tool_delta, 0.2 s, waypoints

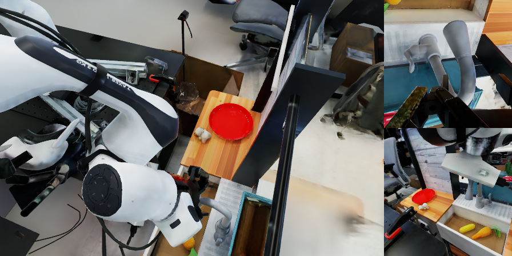R 38 602 163, 47 86 20, 19 -32 93, 64. Camera 914, 0 84 54, 100 0 0

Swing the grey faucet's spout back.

R502496509503500502499
